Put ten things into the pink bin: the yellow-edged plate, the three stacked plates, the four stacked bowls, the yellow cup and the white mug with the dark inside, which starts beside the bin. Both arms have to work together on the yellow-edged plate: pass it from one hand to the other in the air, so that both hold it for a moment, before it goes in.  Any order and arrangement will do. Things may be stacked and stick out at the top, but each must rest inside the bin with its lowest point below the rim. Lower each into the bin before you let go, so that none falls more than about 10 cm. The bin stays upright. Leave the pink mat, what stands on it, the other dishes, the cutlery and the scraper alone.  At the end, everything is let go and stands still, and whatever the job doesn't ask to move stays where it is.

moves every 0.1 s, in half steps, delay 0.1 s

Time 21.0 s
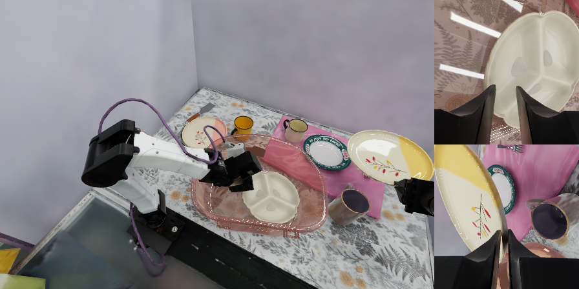C551 R622621312549564559490571431007 L529666338544577547589455491025

L474526503506498511500
L472528504504498512500
L458520502504498516500
L446510502504500520500
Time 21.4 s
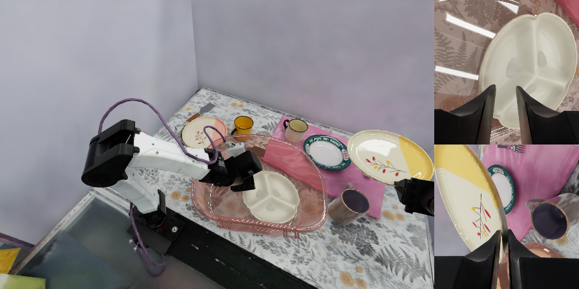C551 R622621312549564559490571431007 L530665338545576547588454491025

R486504499500496500494 L435482501501502520506
R469504496499492503494 L428456502501504518506
R461506496499490503494 L437452505501506518505
R437510493497484504494 L444448505499508514512
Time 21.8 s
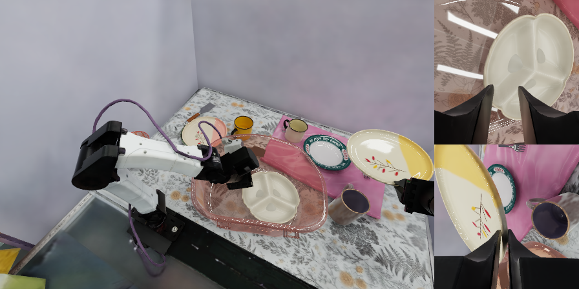C551 R620619313549563561492572431007 L526656338546575548587452491031

R416520488495480507494 L447456499497510515511
R403532484491476509494 L449458498494512514508
R397544478488476511494 L451448497494512510500
R399558473483478511494 L455444497493514508500
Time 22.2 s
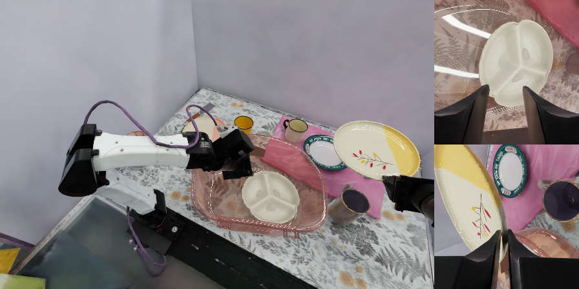C551 R608615314541558570502577436007 L524643340550574546585449490042

R403568472479480511494 L457450496493514508500
R406570473476480511494 L458454493493516508500
R411568473478482510494 L460458492493516508500
R418566474479484507494 L461460491492516506500
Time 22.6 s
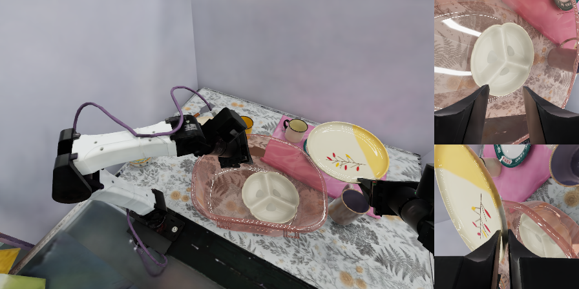C551 R591616313527561575509576435007 L522630341556571543582443488042

R418564474480484506494 L464460492491516505500
R419562476480484504494 L466462491491516505500
R422560478480486501494 L467464490491516505500
R431560481480488501494 L473480487492516506500
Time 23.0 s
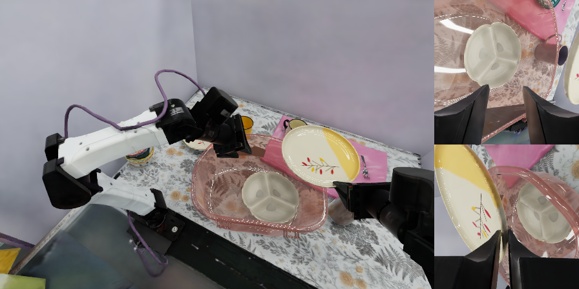C551 R574618311511562577516576437007 L519616342562568539577438486042

R443560483481492499494 L475498486494514510500
R460562485480496497494 L479514486495512512500
R473564487481500494494 L480520488495510512500
R481564490480500493494 L482518492497508511500
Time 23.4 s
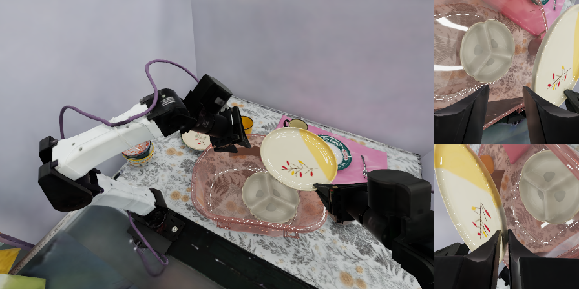C551 R565618310504563578518576438007 L518614342564568536576437485042

R490562490481502490494 L484516495497506511500
R494560492481502490494 L486518494499506510500
R496558493483502489494 L486520494499506510500
R496556493483502489494 L486526496498506513500
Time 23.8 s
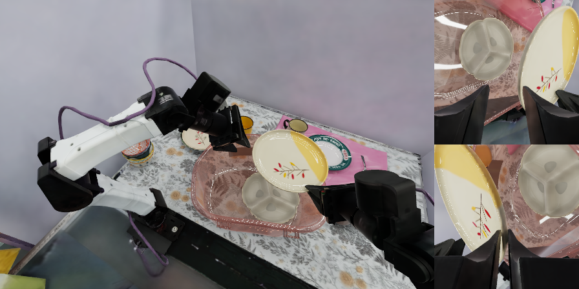C551 R561620310501564577519575437007 L518613341564568535576436485042

R496554493484502488494 L486526496498504513500
R495552491485502490494 L486526496499504512500
R501552493485502490494 L487526498499504512500
R508550494487504489494 L487526498499504512500
